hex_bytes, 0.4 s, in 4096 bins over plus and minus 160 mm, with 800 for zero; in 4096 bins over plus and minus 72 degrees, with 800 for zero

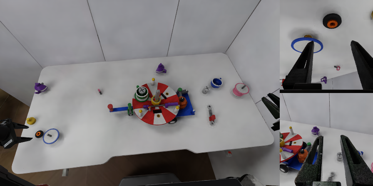R 408 399 215, -44 0 90, 90 0 44, 22. L -484 611 165, 27 93 24, -57 -5 82, 52. Camera 688, 0 86 51, 100 0 0

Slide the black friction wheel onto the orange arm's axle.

800800800800800800C247FC7EA816805809805751
